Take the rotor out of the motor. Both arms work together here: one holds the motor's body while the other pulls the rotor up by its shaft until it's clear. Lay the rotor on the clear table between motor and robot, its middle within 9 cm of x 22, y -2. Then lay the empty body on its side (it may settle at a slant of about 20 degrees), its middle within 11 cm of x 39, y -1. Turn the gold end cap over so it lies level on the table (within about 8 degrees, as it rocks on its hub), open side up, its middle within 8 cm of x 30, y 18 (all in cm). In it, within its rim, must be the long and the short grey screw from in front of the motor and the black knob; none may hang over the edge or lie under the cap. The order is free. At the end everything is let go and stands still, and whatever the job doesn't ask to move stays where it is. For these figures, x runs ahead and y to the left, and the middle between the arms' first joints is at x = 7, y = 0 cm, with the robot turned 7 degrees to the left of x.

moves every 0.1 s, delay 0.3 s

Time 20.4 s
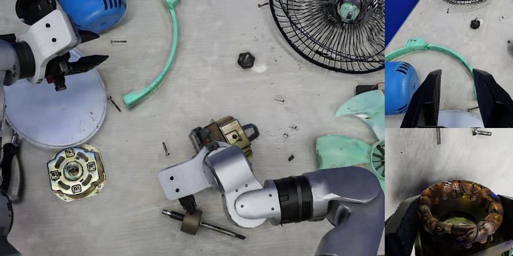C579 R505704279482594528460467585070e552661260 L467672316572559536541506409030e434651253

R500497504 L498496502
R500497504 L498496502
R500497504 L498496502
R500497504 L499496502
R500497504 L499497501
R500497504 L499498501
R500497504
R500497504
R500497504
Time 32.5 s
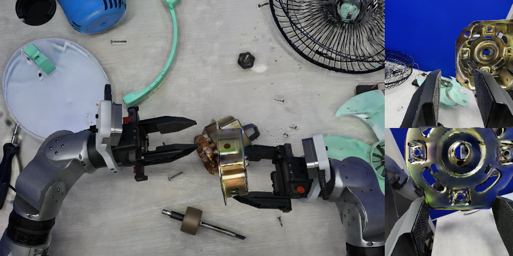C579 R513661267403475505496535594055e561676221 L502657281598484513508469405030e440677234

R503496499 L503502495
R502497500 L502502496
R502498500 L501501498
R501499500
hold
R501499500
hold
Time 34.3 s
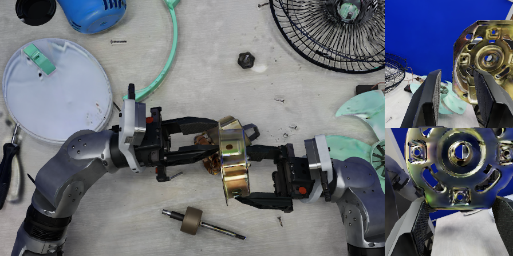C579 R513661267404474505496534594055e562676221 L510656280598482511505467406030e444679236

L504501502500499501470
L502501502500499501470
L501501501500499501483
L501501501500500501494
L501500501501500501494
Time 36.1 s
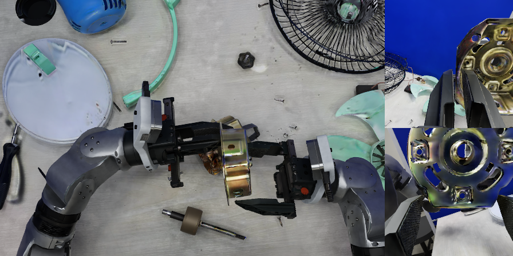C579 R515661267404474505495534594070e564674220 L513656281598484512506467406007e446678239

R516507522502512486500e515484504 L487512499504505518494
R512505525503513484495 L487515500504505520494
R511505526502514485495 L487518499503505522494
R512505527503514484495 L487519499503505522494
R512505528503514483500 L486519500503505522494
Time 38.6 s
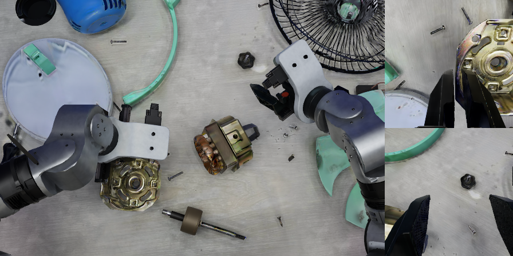C579 R528687310454569556581506558056e566661248 L476696279521598494492496400007e433646254

R503514511492508491500 L492514507504500505494
R500514512492508492500 L492515507503499504494
R504510509495507494500 L494511506502499502494
R504507508496506495500 L496509506
R502504508498505495500 L497508505
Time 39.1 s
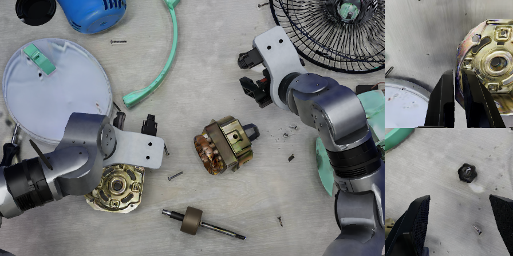C579 R526695314469582548587505548056e557661257 L470704278505600496488497401007e434647254

R500503508498504496500e494491509 L498507505
R501503508498503496500e496490508 L497506506
R499502507498503497500 L498506506
R498501506 L498504505
R497500505499502499500 L498504505
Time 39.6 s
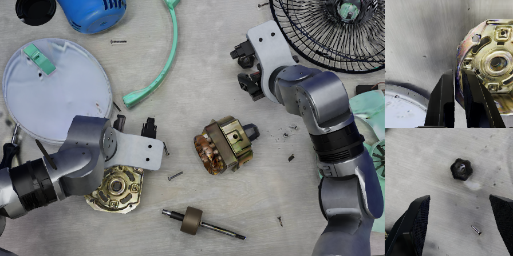C579 R527699316479587544591501541056e552661260 L469709278504600496488497401007e434649254

R498499507499502498500 L497504505
R498499507 L498503505
R500498505 L498502505
R502496505 L497502504
R500495505e501494502 L497502504
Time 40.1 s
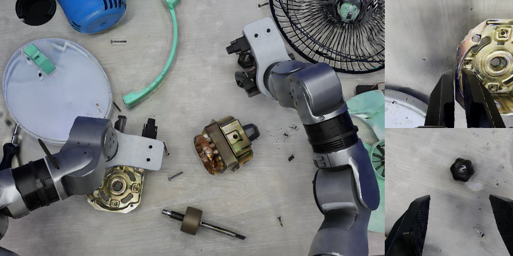C579 R525701317482590540592502538056e550659262 L469711279504600496488497401007e435650254

R500495505 L497501504
R499494504 L497501504
R498494505 L497501504
R500493506 L497501504
R500493506 L497501504
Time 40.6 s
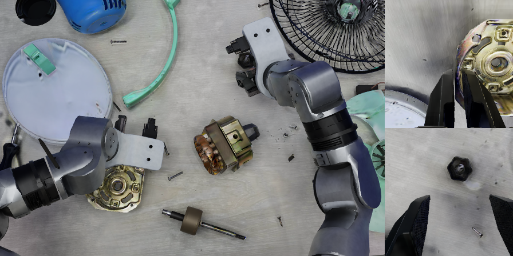C579 R526702317483590540593500538056e550658263 L469711279504600496488497401007e435650254

R500494505 L497501504
R500494505 L497501504
R500493505 L497501503
R500494505 L498501503
R500494505 L498501503
R500493505 L497501504
R500494505 L497501503
R500494505 L498501503
R500494505 L498501503
R500494505 L497501503
R500494505 L498501503
R500494505 L498501503
R500494505 L497501503
R500494505 L498500503
R500494505 L498500503
R500494505 L497501503
R500494505 L498501503
R500495504 L497501503
R501495504 L497500503
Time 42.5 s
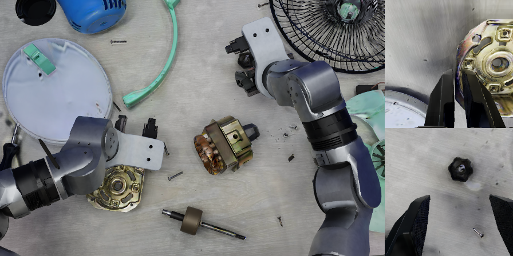C579 R526702317483590540593500538056e550658263 L469711279505600497488498401007e435651254

R501495504 L498500503
R500495504 L497501503501498501518
R501495504 L497501503501498501518
R501496504 L498500503501498501514
R501496503 L499499503
R501496503 L499499503
R501496503 L498499503
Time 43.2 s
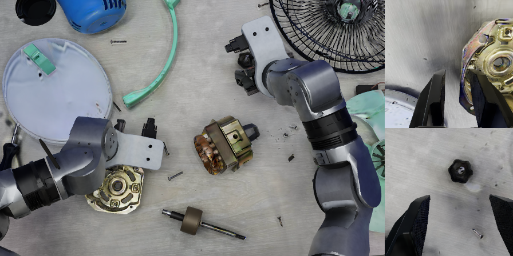C579 R526702317483590541593500538056e550657263 L469711279504600497489498401022e435651254

R500496503 L499499503
R500496503 L499483503
R500496503 L500468502501499499500
R500496503 L507469498501495494500
R500496503 L515480494501491489500
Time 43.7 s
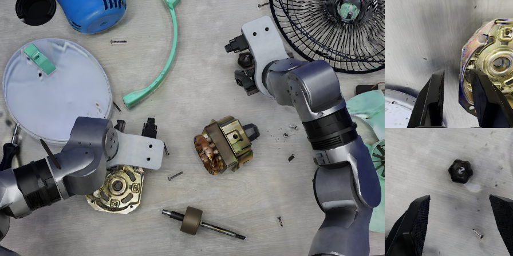C579 R526701317483590541592500538056e550657263 L469711279503600497489498401023e435651254

R500496503 L522490492501488485500
R500496503 L523493493502486484500
R501497503 L523495493502485483500
R500498502 L525494493503486483500
L524494495503486484500
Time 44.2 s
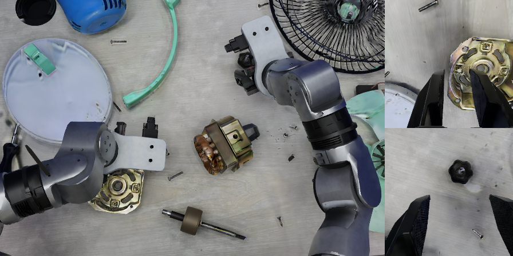C579 R526701317483590541592500538056e550657263 L473704276515599498498499400023e433650252

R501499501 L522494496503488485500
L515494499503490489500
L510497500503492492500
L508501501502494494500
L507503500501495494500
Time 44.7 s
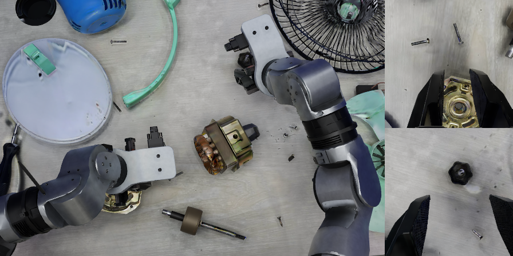C579 R526701318483590541592500538056e550657263 L483704271536593504516498401023e433661247

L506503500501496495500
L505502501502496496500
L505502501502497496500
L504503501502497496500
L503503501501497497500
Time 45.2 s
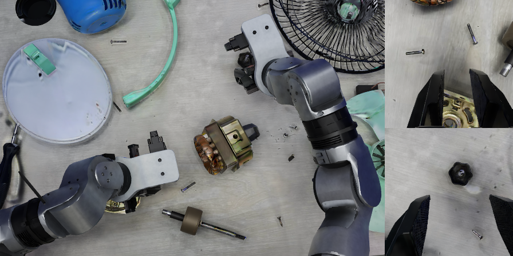C579 R525701318483589541592500538056e550657263 L487705270544590508524497403023e434666243

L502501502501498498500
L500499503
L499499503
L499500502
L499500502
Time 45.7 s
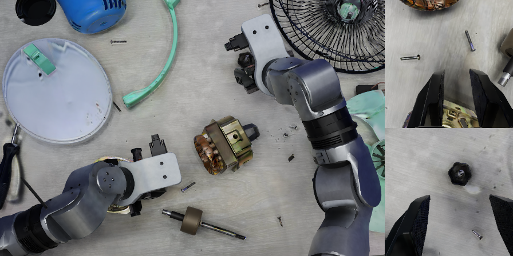C579 R526701318483589542592500538056e550657263 L489707269547588510526497403024e435669241

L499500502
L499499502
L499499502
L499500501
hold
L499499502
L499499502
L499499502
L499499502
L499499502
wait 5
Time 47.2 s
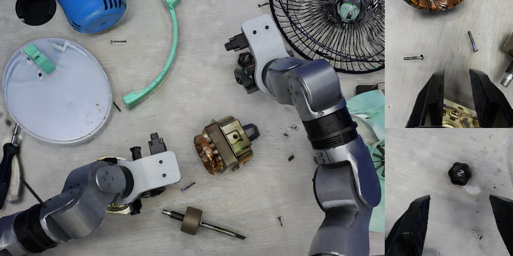C579 R526701318483589542592500538056e550657263 L489707270547588511527498404024e435669241

L507503497500499499500
L515506495501498498500
L520508494501497498500
L521508494501497498500
L519509493501498499496
L517510494501498499500
L511511495
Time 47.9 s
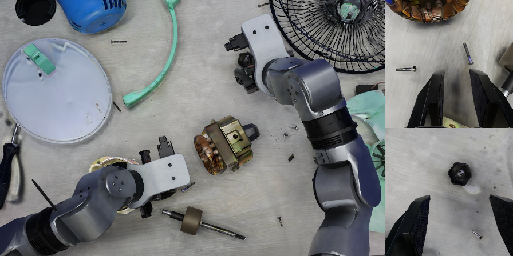C579 R526701318483589542592500538056e550657263 L494708269549586513530498405024e438673240

L507512496
L504511497
L503510497
L503507497
L503505497
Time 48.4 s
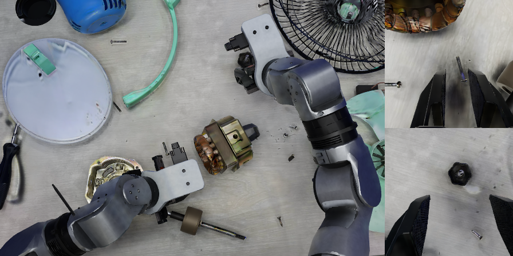C579 R526701318483589542592500538056e550657263 L498712268549586516533499406020e443677238

L503503497500501500480
L502502496499501500480
L502501496499501500491
L502501496
L502501496
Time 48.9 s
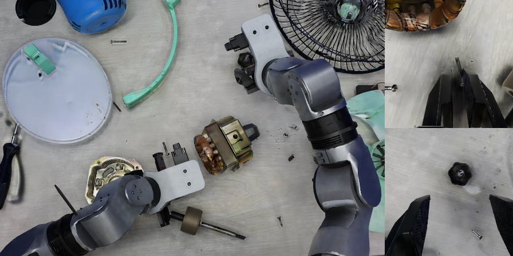C579 R526701318483589542592500538056e550657263 L499715268549585517533499406006e443677237

L502501496
L498485496499509501498
L495469496499518502498
L490462495499523505498
L486467492497522507498
L478482492497518513498e487459523
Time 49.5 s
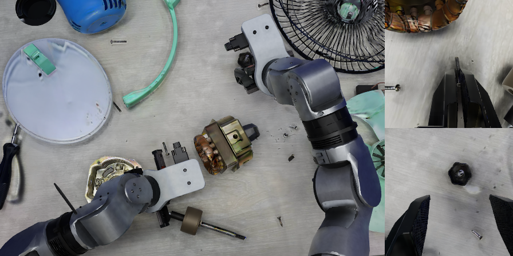C579 R526701318483589542592500538056e550657263 L498712269549586515529500404003e442675240

L472493495498515517498e488460518
L468501495498514519498
L466504496499512520498
L464504498500512521498
L465503501501511521498
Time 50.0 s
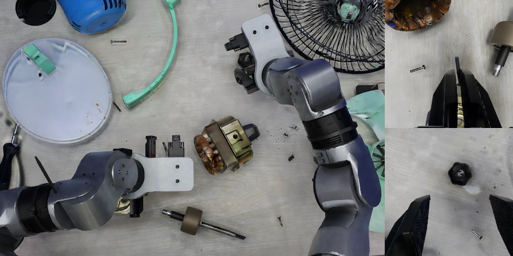C579 R526701318483589542592500538056e550657263 L489700269537593502501502400003e436658251

L476502500500508514498
L482509500500505511498
L485513502501504509498
L487512504501503507498
L493511504501502504498
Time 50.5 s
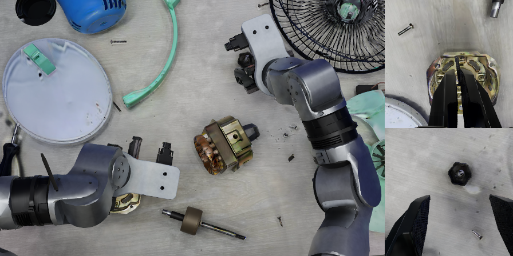C579 R526701318483589542592500538056e550657263 L477701268511599498484499401003e434647254

L498511503
L499511503
L500510503
L499508504
L500506503
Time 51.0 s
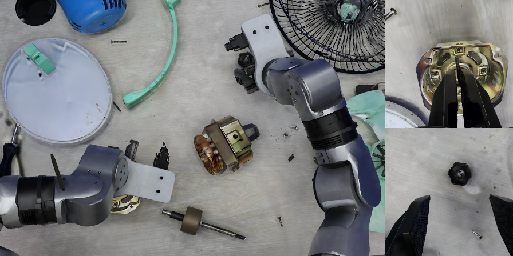C579 R526701318483589542592500538056e550657263 L473707268503600497481497402003e435647255

L500506503
L500507503
L499506503
L499503503
L500501503
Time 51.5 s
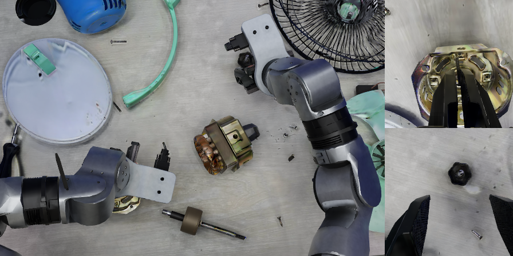C579 R526701318483589542592500538056e550657263 L473710268503600497481498402003e435649254

L500500503
L500500503
L500500502
L500500502
L500499502
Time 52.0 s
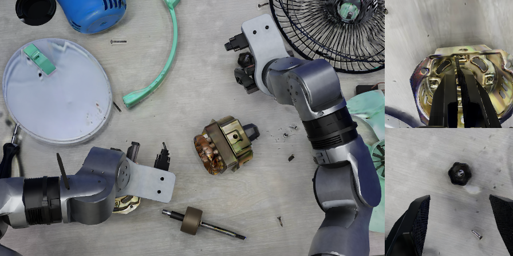C579 R526701318483589542592500538056e550657263 L473711268503600497481498402003e435650254

L500499502
L500500502
L500500502
L500499502
L500499502
L500499502
L500499503
L500499502
L500500502
L500499502
L500499503
L500500502
L500500502
L500499502
L500499502
L500499502
L500500502
L500500502
L500500502501500500514
L500499502501500500510
L500499502501500500507
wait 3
L501483502
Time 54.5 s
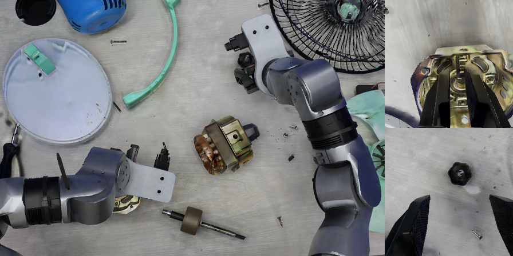C579 R526701318483589542592500538056e550657263 L473711268503600497481498402013e435650254

L501467502500501499500
L505470505498507497500
L510483507495513496500
L514495511494518494500
L513500515495520494500
L514501516495521494506
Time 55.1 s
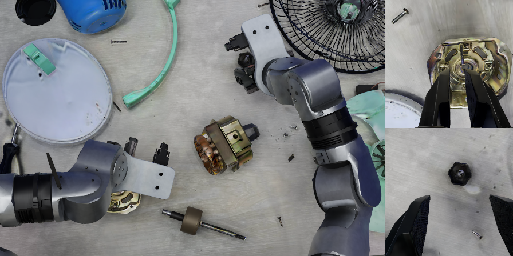C579 R526701318483589542592500538056e550657263 L474703270505600498476499403013e435645255

L514501517496522494506
L513500518496521494505
L513500518496521494500
L513499518496520494500
L511499516497518494500
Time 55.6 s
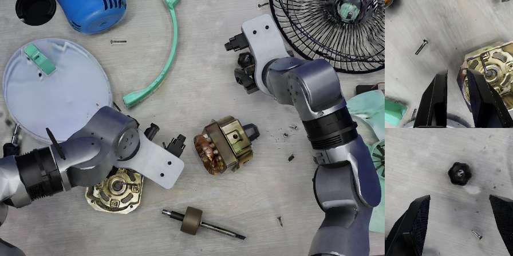C579 R526701318483589542592500538056e550657263 L481703276512599488448496415018e438644258

L508498514498513495500
L507499511498510496500
L506501509498507497500
L505502508499506497500
L504503507499505497500
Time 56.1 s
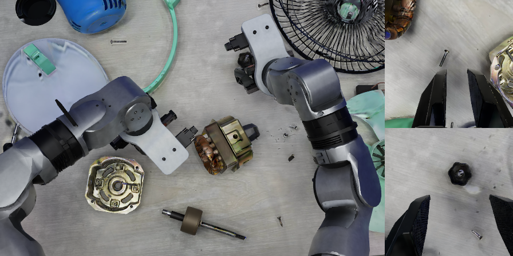C579 R526701318483589542592500538056e550657263 L486704282515597479427497432019e445646261

L503502505499504497500
L503502505499504497500e511498503
L503502505499504497500e513498503
L503501503498502498500
L502500502
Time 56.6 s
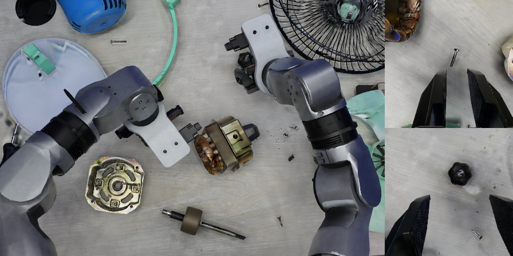C579 R526701318483589542592500538056e550657263 L487706285516596477420498439019e451649263

L501498502
L502497501
L502497501
L501497501
L501497501
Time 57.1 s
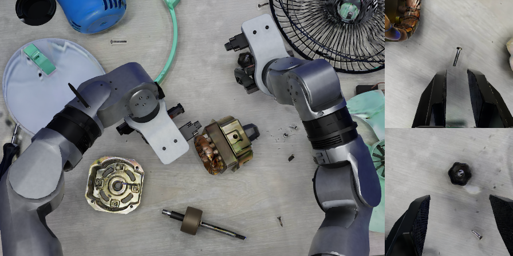C579 R526701318483589542592500538056e550657263 L488707286516595475419499442019e453649263

L501497501
L501497502
L501497502
L501497502
L501497501
L501497501
L501497501
L501497502
L501497502
L501497502
L501497501
L501497501
L501497502
L501497502
L501497502
L501497501
L501497501
L501497502
L502505499
L503512495
L504516494
L502516495
L501513498
L500511500
L500507501
L500505501
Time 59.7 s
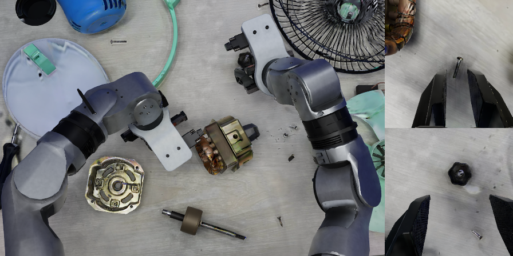C579 R526701318483589542592500538056e550657263 L489712283517595475419499442019e454651263

L500502501500500500481
L500501500500500500481
L500500500500499500492
hold
hold
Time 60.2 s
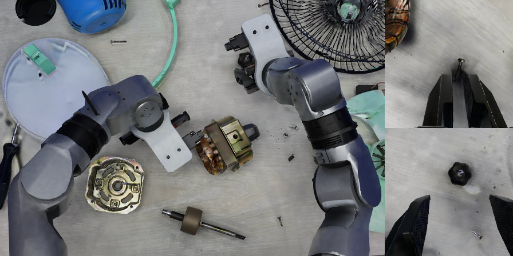C579 R526701318483589542592500538056e550657263 L489715284516595475419499442006e455653263

hold
L498486499501492502498
L496472497503484504498
L496464493504479505498
L499465488503478505498
